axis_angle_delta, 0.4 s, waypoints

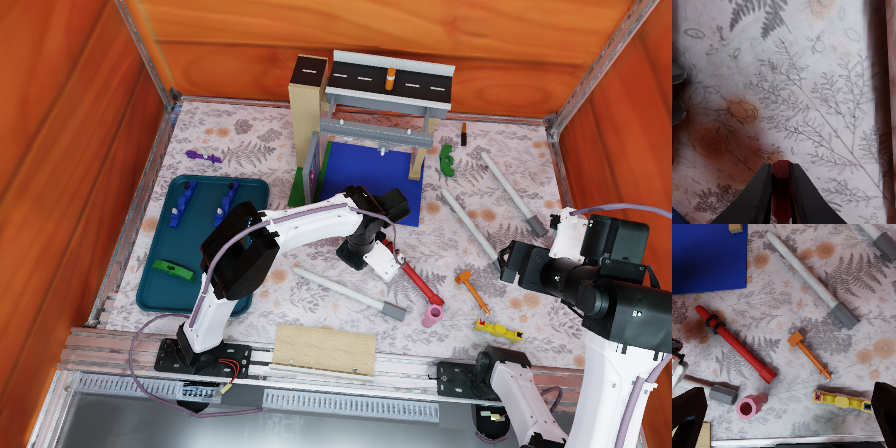R 163 -300 292, 57 10 -81, -9 -98 -18, 91. L 248 -23 51, 3 -6 -100, -82 57 -6, 12. Camera -135 19 940, 47 2 -88, 8 -100 2

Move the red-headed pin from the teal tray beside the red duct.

right position: 0.0 0.0 0.0; rotation: 0.09 0.79 0.60 0.1; gripper: 9.1
left position: 0.1 -1.7 -0.1; rotation: 0.19 0.09 -0.98 8.6; gripper: 0.0
